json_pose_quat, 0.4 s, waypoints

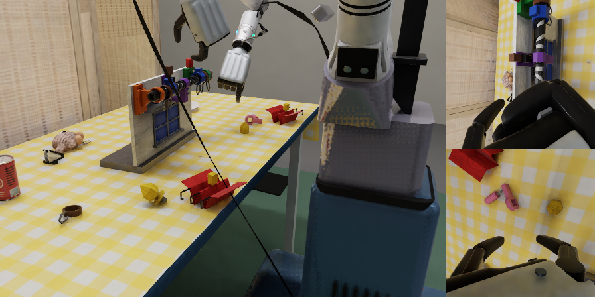R 373 -258 111, 3 -38 -92, -14 91 -38, 43, tips -7 68 134, -6 131 141, -14 89 85, -32 88 81, -51 93 79. L 378 81 292, 70 -25 -67, -70 -4 -72, 40, tips 13 65 135, 15 126 141, 20 86 84, 37 87 77, 55 94 72. Camera -49 878 391, 36 -86 -35, -92 -39 0
{"right": {"position": [0.373, -0.258, 0.111], "rotation": [0.001, -0.073, 0.978, -0.196], "gripper": 0.043, "thumb": [-0.007, 0.068, 0.134], "index": [-0.006, 0.131, 0.141], "middle": [-0.014, 0.089, 0.085], "ring": [-0.032, 0.088, 0.081], "little": [-0.051, 0.093, 0.079]}, "left": {"position": [0.378, 0.081, 0.292], "rotation": [0.187, -0.625, 0.665, -0.363], "gripper": 0.040, "thumb": [0.013, 0.065, 0.135], "index": [0.015, 0.126, 0.141], "middle": [0.020, 0.086, 0.084], "ring": [0.037, 0.087, 0.077], "little": [0.055, 0.094, 0.072]}}

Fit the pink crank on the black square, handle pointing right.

{"right": {"position": [0.372, -0.282, 0.087], "rotation": [-0.121, 0.116, 0.973, -0.158], "gripper": 0.050, "thumb": [-0.007, 0.069, 0.134]}, "left": {"position": [0.378, 0.080, 0.293], "gripper": 0.044, "little": [0.056, 0.094, 0.073]}}
